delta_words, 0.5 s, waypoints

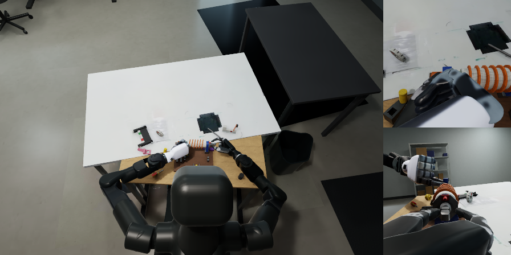R 125 1177 613, -99 -12 4, 3 7 100, 23, tips -22 107 164, -24 150 180, -27 98 112, -47 103 114, -64 103 107. L -49 1156 610, 3 65 76, 100 0 -4, 21, tips 47 112 157, 49 157 162, 42 111 103, 62 113 95, 77 117 89. Camera 1272, 0 85 52, 100 0 0

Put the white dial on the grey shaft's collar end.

R right 28 up 2 near 11 tipaway 1 tipright 2 open 6t500500500i500499500m500500500 L left 3 up 26 near 9 tipnear 1 ccw 5 tipright 2 open 7t500500500i500500500
